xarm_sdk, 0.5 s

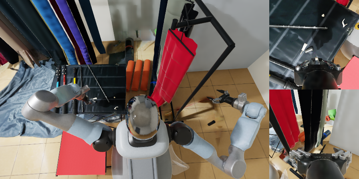R 306 -568 220, 70 39 -60, 49 -87 0, 104. L 359 399 72, 7 -12 -99, -87 -50 0, 10. Camera -133 29 1232, 46 -1 -89, -7 -100 -2
right.set_servo_cartesian([306.4, -568.4, 220.5, -179.7, -53.5, 29.0])
right.set_gripper_position(850)
left.set_servo_cartesian([359.1, 398.6, 72.2, 179.8, -8.1, -60.1])
left.set_gripper_position(86)

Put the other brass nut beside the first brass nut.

left.set_servo_cartesian([409.4, 278.8, 69.2, 179.7, -8.1, -75.9])
left.set_gripper_position(0)
